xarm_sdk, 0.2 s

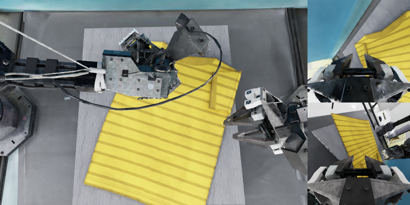R -57 -170 183, -12 79 -61, 55 56 62, 40. L 121 24 189, 63 16 -76, -52 -64 -57, 40. Camera -176 -11 790, 29 3 -96, 1 -100 -2
right.set_servo_cartesian([-57.2, -169.6, 183.0, 134.4, -29.7, 162.9])
right.set_gripper_position(498)
left.set_servo_cartesian([121.5, 24.1, 188.9, -143.1, -18.6, -52.6])
left.set_gripper_position(506)

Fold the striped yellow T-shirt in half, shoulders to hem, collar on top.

right.set_servo_cartesian([-30.9, -167.4, 196.1, 137.8, -33.0, 152.6])
right.set_gripper_position(514)
left.set_servo_cartesian([133.9, 26.1, 195.7, -148.9, -18.1, -59.3])
left.set_gripper_position(509)
